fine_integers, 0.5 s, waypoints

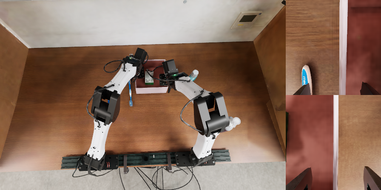R 457 -140 62, 45 0 -89, 1 -100 0, 48. L 492 51 62, 30 4 -95, 0 -100 -4, 48. Camera 33 17 911, 36 -1 -93, -4 -100 0
45685,-14031,6248,30561,120,7235,4783,49237,5099,6210,-30659,146,-4704,4771

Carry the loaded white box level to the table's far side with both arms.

46531,-13813,14424,30478,96,7923,4754,50334,4420,13987,-30841,58,-5391,4784
